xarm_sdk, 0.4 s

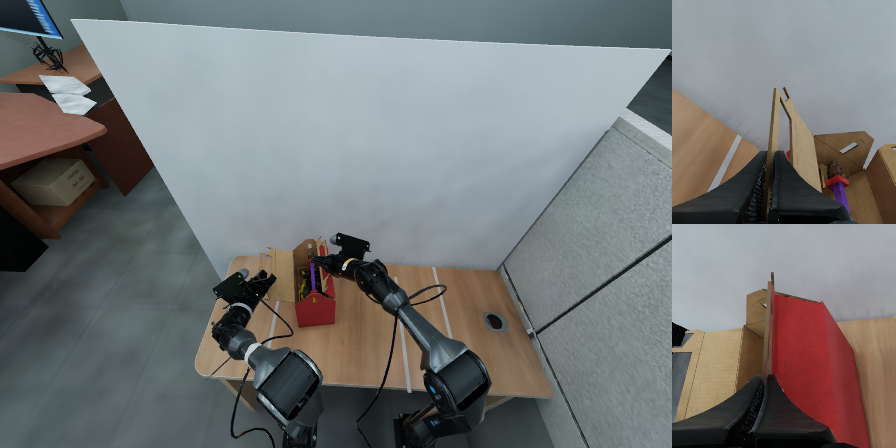R 365 125 249, 58 52 -63, 19 -84 -52, 2. L 326 320 207, 95 -5 -32, 17 -74 65, 6. Camera -120 79 924, 69 3 -72, 8 -100 3
right.set_servo_cartesian([365.3, 124.9, 249.2, -140.4, -35.8, -13.1])
right.set_gripper_position(21)
left.set_servo_cartesian([326.4, 320.1, 207.1, 116.0, -44.0, 68.0])
left.set_gripper_position(48)

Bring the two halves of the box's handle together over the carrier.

right.set_servo_cartesian([361.2, 136.8, 237.5, -146.6, -37.8, -9.7])
right.set_gripper_position(0)
left.set_servo_cartesian([326.5, 319.8, 207.1, 116.0, -44.0, 68.1])
left.set_gripper_position(5)
